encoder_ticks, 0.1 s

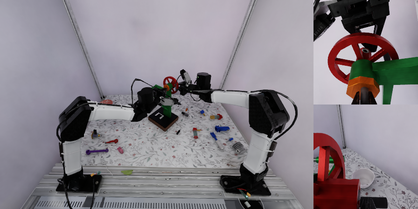R joints 26 108 80 17 -27 -5, 488 -105 284, 63 76 -15, 77 -63 0, 2. L joints -52 113 79 35 -21 97, 409 -30 298, 85 -52 3, 9 8 -99, 9. Camera -176 4 666, 77 2 -64, 1 -100 -2
2343,3279,2959,2241,1738,1996,2,1460,3339,2947,2446,1811,3149,9

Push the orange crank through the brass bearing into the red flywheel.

2348,3256,2958,2242,1742,2002,3,1464,3345,2951,2451,1827,3153,0
